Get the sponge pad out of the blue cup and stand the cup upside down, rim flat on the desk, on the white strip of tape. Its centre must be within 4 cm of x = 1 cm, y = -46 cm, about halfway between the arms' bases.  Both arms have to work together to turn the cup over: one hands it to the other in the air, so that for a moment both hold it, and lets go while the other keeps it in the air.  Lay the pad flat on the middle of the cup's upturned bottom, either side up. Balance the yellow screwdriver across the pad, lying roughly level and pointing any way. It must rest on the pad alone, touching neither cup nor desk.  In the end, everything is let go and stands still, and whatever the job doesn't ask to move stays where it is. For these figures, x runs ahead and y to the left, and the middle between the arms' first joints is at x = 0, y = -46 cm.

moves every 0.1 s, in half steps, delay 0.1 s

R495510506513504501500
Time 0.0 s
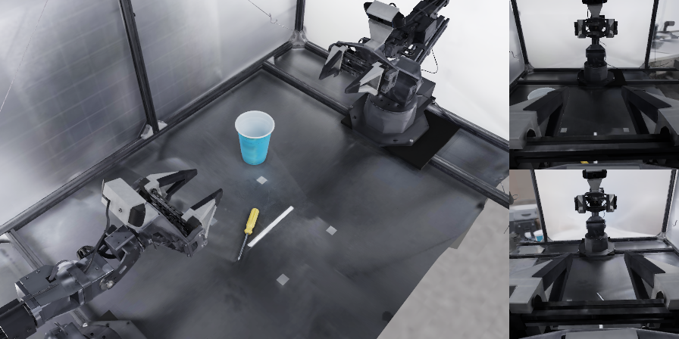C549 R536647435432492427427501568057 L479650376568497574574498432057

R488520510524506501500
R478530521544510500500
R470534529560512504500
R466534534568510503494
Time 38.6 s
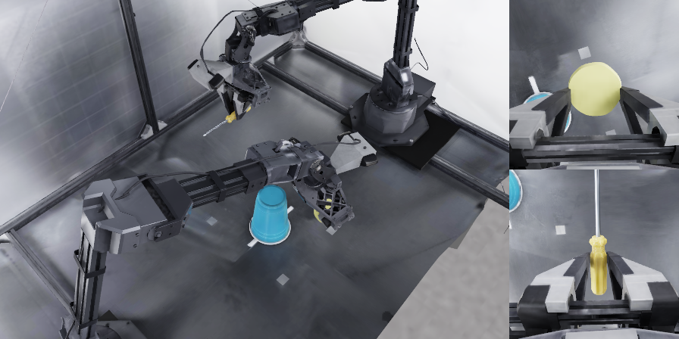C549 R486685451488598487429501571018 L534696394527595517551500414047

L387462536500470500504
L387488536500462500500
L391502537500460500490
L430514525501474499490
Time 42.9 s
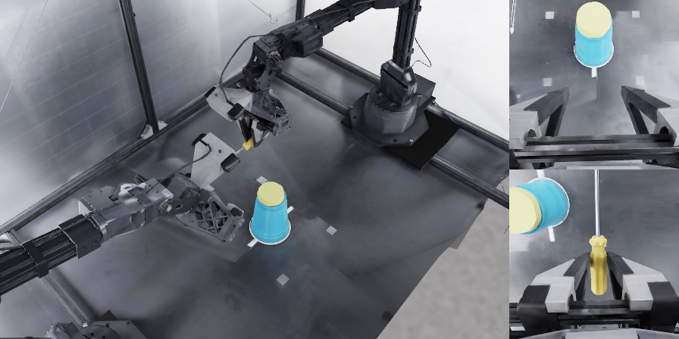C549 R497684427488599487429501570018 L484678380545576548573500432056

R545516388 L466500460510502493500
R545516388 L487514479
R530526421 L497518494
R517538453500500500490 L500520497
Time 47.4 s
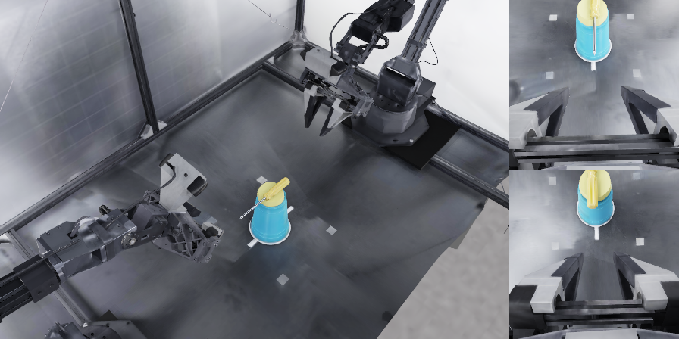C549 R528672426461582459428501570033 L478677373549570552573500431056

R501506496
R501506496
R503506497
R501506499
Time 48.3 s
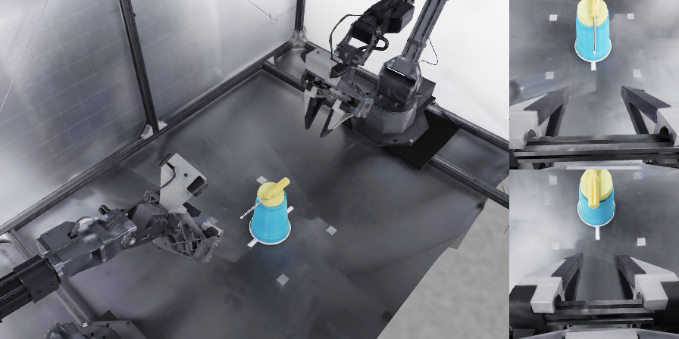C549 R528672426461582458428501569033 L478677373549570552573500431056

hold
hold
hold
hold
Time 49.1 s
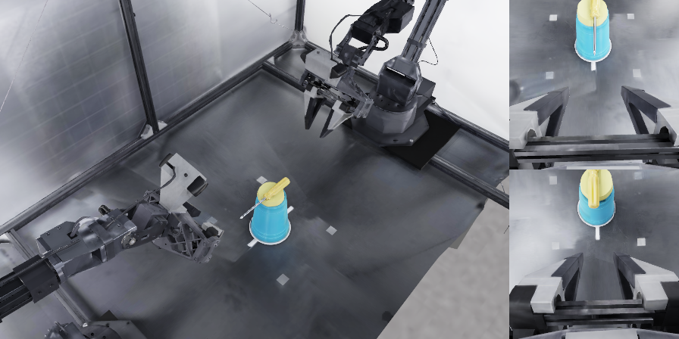C549 R528673426461582458428501569033 L478677373549570552573500431056

hold
hold
hold
hold
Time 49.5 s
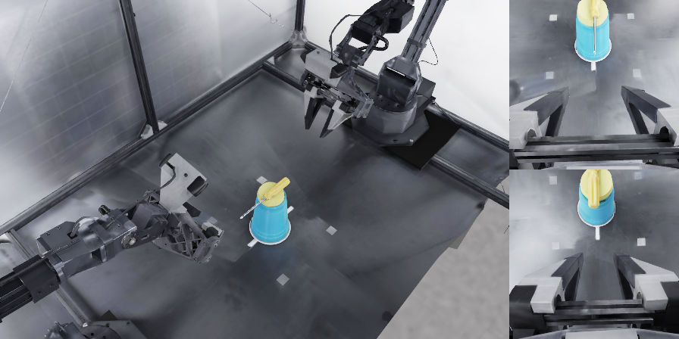C549 R528673426461582458428501569033 L478677373549570552573500431056

done
